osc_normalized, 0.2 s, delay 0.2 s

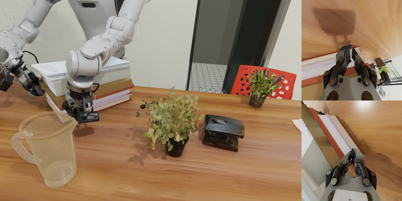R 420 -127 64, 16 67 -72, -2 -73 -68, 0. L 525 78 41, -3 -33 -94, 68 -70 22, 0. Camera 1110 466 498, -86 -12 -50, -16 99 4

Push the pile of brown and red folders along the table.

[-0.030, -0.011, -0.002, -0.003, 0.002, -0.012, 1.00, -0.015, -0.019, 0.003, 0.004, 0.009, -0.016, 1.00]
